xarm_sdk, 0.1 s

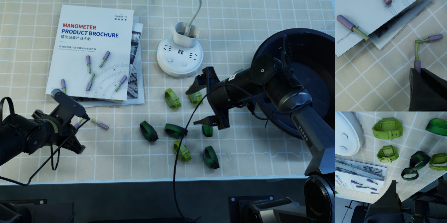R 255 -136 125, -1 51 -86, -96 -24 -12, 70. L 212 175 46, 28 -20 -94, -62 -78 -2, 8. Camera 5 -1 851, 31 -8 -95, -1 -100 9
right.set_servo_cartesian([254.9, -135.5, 124.7, -171.8, 29.5, -72.0])
right.set_gripper_position(595)
left.set_servo_cartesian([212.4, 174.6, 46.1, -179.0, -20.0, -38.7])
left.set_gripper_position(72)

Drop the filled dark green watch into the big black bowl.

right.set_servo_cartesian([235.1, -69.1, 91.8, -177.9, 29.7, -61.4])
right.set_gripper_position(651)
left.set_servo_cartesian([197.5, 177.2, 84.1, -179.7, -20.2, -56.9])
left.set_gripper_position(0)
